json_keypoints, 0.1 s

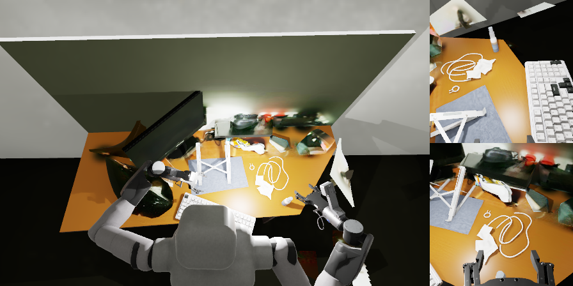R 256 -421 270, 75 33 -57, 38 -92 -2, 70. L 324 47 165, -9 -79 -61, -95 25 -19, 70. Camera -8 0 1258, 46 -1 -89, -1 -100 1
{"right": {"points": [165.8, -460.8, 338.6, 238.5, -379.8, 270.9, 273.3, -463.2, 268.8]}, "left": {"points": [334.5, 142.1, 238.0, 281.4, 58.7, 156.4, 367.1, 36.0, 173.8]}}

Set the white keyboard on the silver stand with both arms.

{"left": {"points": [331.3, 154.4, 223.1, 272.7, 84.0, 133.4, 357.0, 54.4, 147.1]}}
